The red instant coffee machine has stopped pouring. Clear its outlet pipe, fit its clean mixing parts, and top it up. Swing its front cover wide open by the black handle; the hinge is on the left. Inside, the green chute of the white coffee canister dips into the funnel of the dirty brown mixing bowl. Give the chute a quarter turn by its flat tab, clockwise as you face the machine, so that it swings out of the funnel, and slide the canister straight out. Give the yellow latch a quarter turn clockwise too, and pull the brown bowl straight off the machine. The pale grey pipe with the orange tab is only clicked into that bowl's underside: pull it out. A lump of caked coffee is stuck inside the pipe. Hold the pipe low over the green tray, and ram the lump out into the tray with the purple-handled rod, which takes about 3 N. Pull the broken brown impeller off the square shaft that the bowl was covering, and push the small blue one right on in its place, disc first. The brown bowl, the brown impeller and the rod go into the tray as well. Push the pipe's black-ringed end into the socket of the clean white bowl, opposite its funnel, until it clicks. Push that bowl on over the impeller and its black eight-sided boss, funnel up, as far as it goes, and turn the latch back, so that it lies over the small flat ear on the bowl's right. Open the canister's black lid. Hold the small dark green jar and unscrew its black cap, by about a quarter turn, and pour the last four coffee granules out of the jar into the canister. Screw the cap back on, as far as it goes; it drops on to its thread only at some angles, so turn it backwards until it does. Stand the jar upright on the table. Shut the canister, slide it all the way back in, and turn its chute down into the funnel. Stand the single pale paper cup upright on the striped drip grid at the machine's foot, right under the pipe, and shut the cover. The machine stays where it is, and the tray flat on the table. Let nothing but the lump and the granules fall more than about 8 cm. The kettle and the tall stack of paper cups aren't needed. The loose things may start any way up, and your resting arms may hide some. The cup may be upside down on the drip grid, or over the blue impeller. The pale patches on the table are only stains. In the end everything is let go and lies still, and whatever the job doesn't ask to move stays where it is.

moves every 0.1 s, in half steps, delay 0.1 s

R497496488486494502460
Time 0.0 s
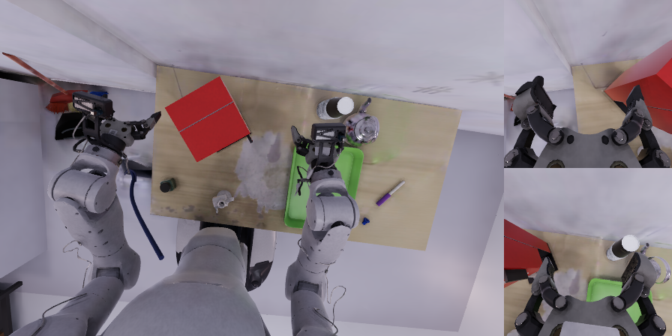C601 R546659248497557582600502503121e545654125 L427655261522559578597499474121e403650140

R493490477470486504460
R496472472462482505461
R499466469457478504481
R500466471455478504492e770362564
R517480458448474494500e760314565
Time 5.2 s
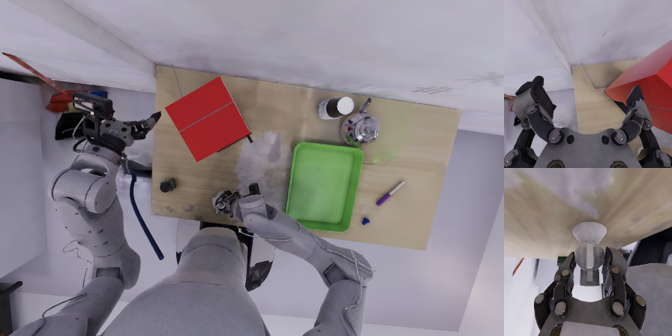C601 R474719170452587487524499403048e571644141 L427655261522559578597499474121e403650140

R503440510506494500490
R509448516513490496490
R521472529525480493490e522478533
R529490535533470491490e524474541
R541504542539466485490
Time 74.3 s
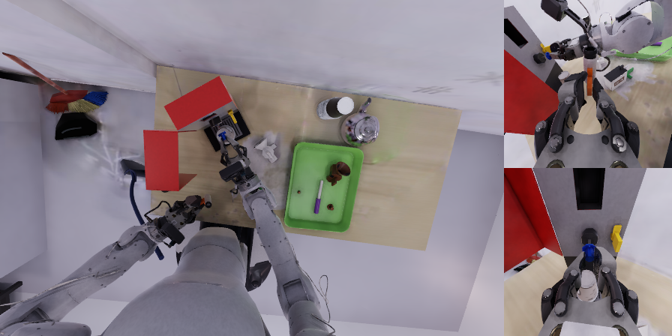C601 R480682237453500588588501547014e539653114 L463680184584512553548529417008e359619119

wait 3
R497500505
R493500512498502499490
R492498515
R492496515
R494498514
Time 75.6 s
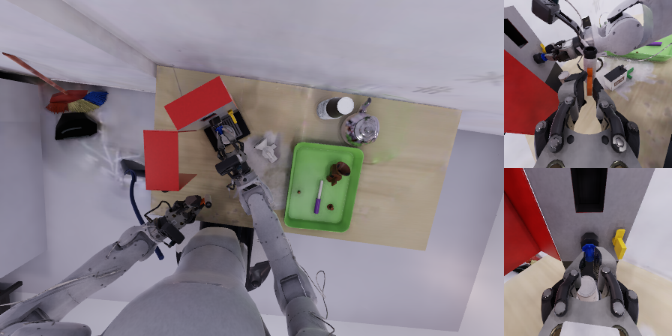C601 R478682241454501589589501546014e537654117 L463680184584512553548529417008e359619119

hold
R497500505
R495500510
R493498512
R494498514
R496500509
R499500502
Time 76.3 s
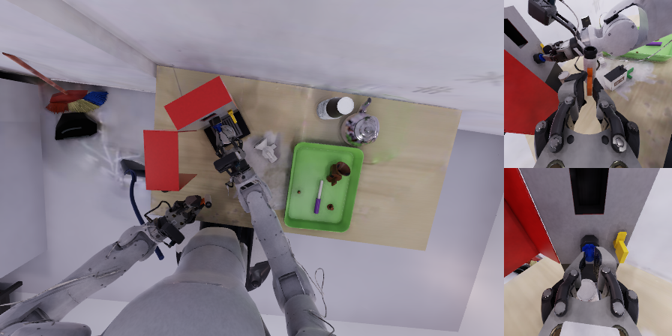C601 R477682243454501589589501546014e536654119 L463680184584512553548529417008e359619119

hold
hold
R499500502500500500514
R499500502500500500513
R499498502500500500511
hold
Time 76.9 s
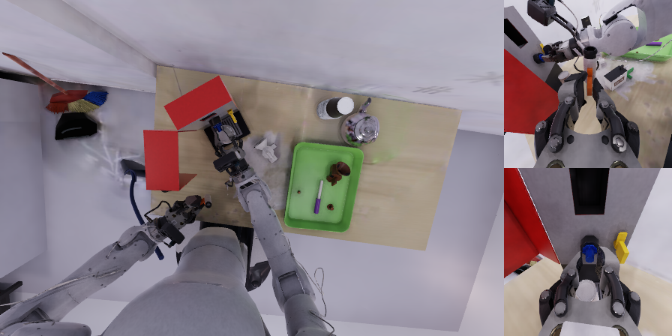C601 R476682244454501589589501546025e536654119 L463680184584512553548529417008e359619119

hold
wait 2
R514500475
R526500451
R541508440488496493500
R549508444477492486500
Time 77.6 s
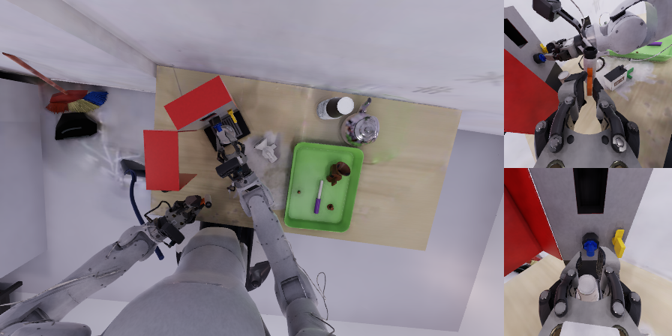C601 R479682238453502588588501547026e539653115 L463680184584512553548529417008e359619119

R556498455469488478500
R557500461459484472500
R561496466458482470500
R560498470460484470500
R561506474462486467500
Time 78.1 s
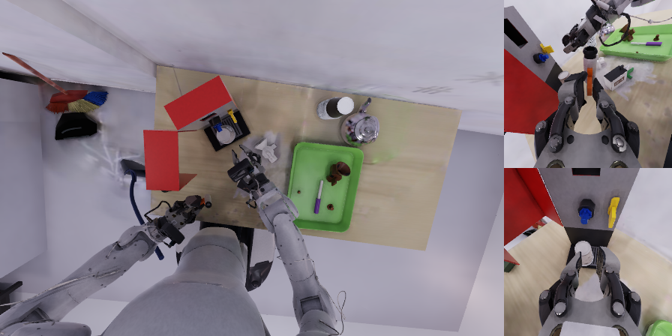C601 R493685226447547571581501559026e552649109 L463680184584512553548529417008e359619119

R561508480462486467500
R561512487461488465500
R559516489463490465500
R552522493463494465500
R548530494461496465500
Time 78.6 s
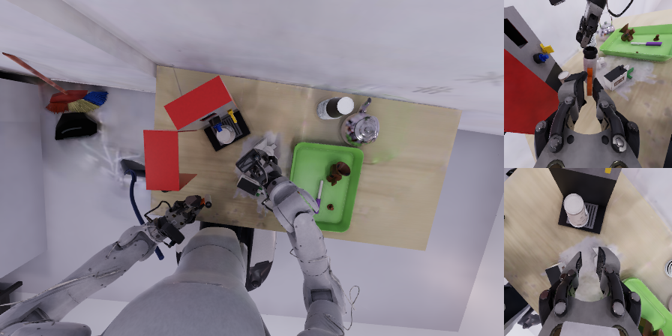C601 R507690220460580544575500566026e559649120 L463680184584512553548529417008e359619119

R541532499461500465500
R538536502461504465500e565468627
R530536504463506467500e619420661
R558542506465504458500
R555530511474502466500
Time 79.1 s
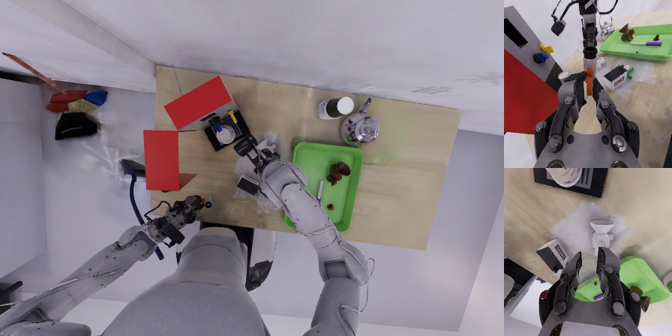C601 R514700217486598511577504564026e569644147 L463680184584512553548529417008e359619119

R539518512483502476500
R519508509492502488500
R510502505
hold
hold
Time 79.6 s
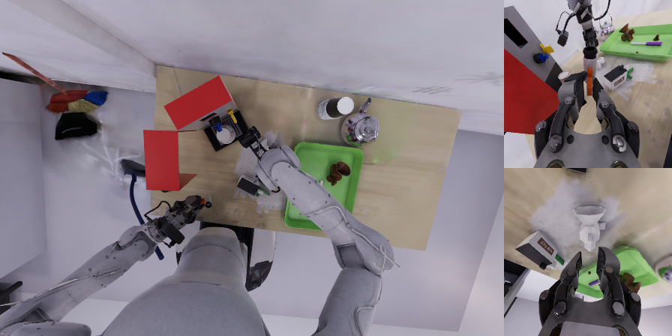C601 R520703219500600500578500562026e575633164 L463680184584512553548529417008e359619119

hold
R503518497
R505534496
R505542495
R501542496e504488513
R499536498e506482519
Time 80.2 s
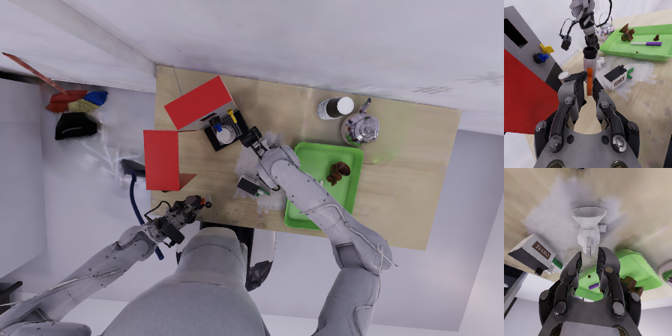C601 R520709218499600500578500562026e574634163 L463680184584512553548529417008e359619119

R509528502
R507514502500500500474
R502506499500500500474
R499502498500500500486
R499502498500500500493
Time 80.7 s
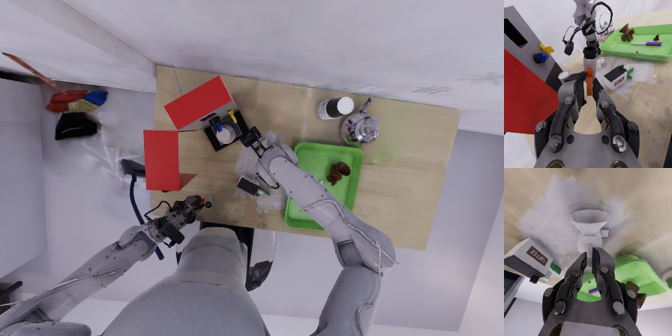C601 R520714218500600500578500562008e575631165 L463680184584512553548529417008e359619119

R499502498500500500493
R500502500500500500493
R500474500
R500448500
R496422501505500505493e536460508
R494414502511502509493e547450503
R492430494524504518493
